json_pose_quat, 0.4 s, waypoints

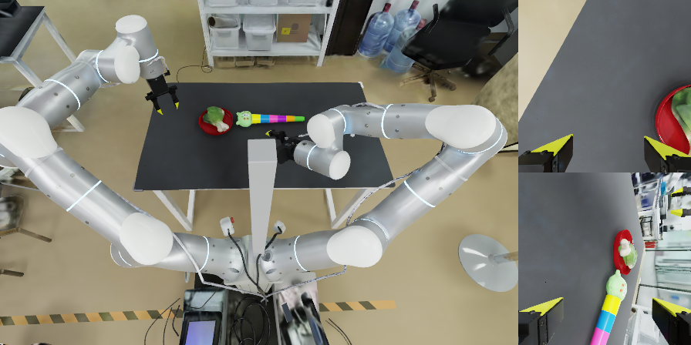R 478 -88 126, 64 58 -50, 37 34 87, 84. L 621 376 183, -9 -5 -99, 52 -85 0, 65. Camera -182 -13 1023, 49 -2 -87, -1 -100 1
{"right": {"position": [0.478, -0.088, 0.126], "rotation": [0.202, 0.351, 0.792, 0.457], "gripper": 0.084}, "left": {"position": [0.621, 0.376, 0.183], "rotation": [0.014, 0.962, 0.270, -0.049], "gripper": 0.065}}

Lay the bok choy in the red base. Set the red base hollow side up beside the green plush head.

{"right": {"gripper": 0.085}, "left": {"position": [0.619, 0.380, 0.183], "rotation": [0.014, 0.961, 0.272, -0.051]}}
